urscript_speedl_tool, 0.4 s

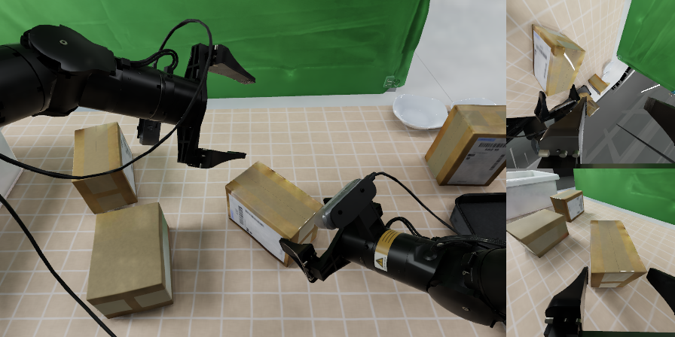R 80 427 263, -61 50 61, 71 1 70, 100. L -26 277 344, 73 57 37, 14 -67 73, 98. Camera 519, -2 75 67, 100 2 0

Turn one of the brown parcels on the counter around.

speedl(in_tool([0.002, 0.001, 0.094, 0.00, 0.00, 0.00]), a=5) # right
rq_move(9) # right
speedl(in_tool([0.000, 0.001, 0.000, 0.00, 0.00, 0.00]), a=5) # left
rq_move(5) # left
